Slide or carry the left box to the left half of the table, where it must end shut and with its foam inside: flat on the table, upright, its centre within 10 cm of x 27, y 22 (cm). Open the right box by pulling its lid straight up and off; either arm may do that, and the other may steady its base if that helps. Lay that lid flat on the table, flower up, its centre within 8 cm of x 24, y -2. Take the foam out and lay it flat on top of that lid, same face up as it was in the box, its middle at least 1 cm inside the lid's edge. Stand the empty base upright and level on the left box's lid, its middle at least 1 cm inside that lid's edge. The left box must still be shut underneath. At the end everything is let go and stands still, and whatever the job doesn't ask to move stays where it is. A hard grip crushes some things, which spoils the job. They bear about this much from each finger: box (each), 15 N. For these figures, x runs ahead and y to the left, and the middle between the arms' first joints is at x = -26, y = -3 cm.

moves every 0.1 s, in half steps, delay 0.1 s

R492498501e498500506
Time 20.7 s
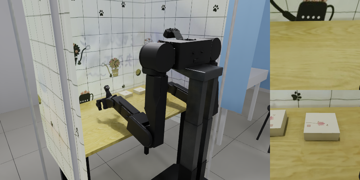C520 R536628612440535572577500564099e622627527 L449628542443536574579498561099e515627441

R468494497499496504500e491500521 L503500503
R436488496495492509500e480500546 L504498501
R407490493492488509500e469496573
R394490493495486506500e465490593
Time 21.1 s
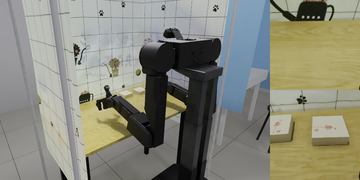C520 R529627612437534570576506565099e619627532 L449628542443536574579498561099e515627441

R396500494493486502500e466482607
R398508491493486496500e461472613
R407516490496488489500e460464615
R423526496497490485500e459458612
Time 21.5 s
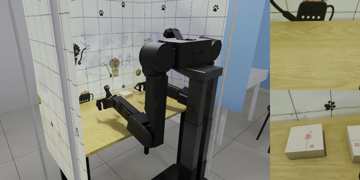C520 R507626609431536563571515569099e610624550 L449628542443536574579498561099e515627441

R443536503498492480500e463452604
R467540514502498476500e469450594
R485538521503502474500e474450582
R498536524505502475500e478454567
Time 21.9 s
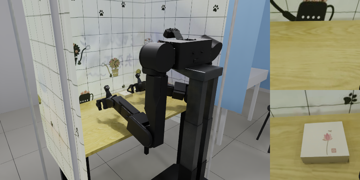C520 R495630608434545560571510570099e601616568 L449628542443536574579498561099e515627441

R507530526505502481500e489462551
R515524523504504485500e499474533
R516514518505502491500e506486518
R513508513504500495500
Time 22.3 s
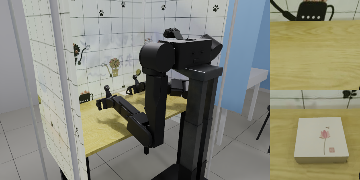C520 R493634610439549562573503569099e597610576 L449628542443536574579498561099e515627441

R516508516
R516508516
R517506514
R511504512
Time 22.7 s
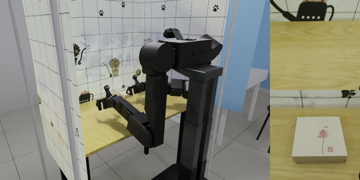C520 R494635611440550563573502569099e597610576 L449628542443536574579498561099e515627441

R505502504
hold
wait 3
R490508512
R481516520
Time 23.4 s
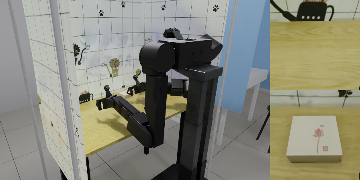C520 R495635612440550563573501569099e598609577 L449628542443536574579498561099e515627441

R478518526
R474516512
R472512503
R467506496
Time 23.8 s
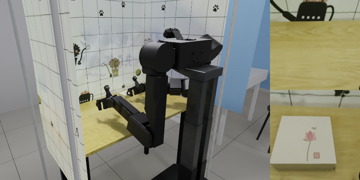C520 R495639618442550564573497568099e596608579 L449628542443536574579498561099e515627441

R462502489496498505500
R457500483495498506500
R457500480495498506500
R457500480495498506500
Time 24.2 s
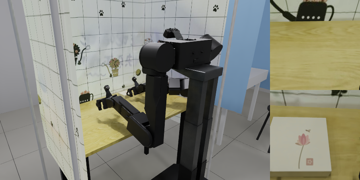C520 R494641622443550565573496568099e595607579 L449628542443536574579498561099e515627441

R461498478495498506500
R464494475495498506500
R466494472495496506500
R466494472495496506500
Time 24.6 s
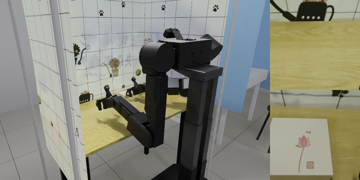C520 R493642622443550565573496568099e593607579 L449628542443536574579498561099e515627441

R468494473495498506500
R468494473495498506500
R472494477496498505500
R486496489
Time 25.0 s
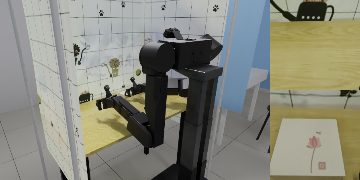C520 R490642620441550563573499569099e592608578 L449628542443536574579498561099e515627441

R497498497
hold
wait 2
R488506511
R479512522
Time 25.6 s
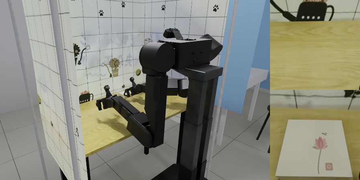C520 R488641619440550563572500569099e590608578 L449628542443536574579498561099e515627441

R480516527498504499500
R487516525
R490518518
R494514516
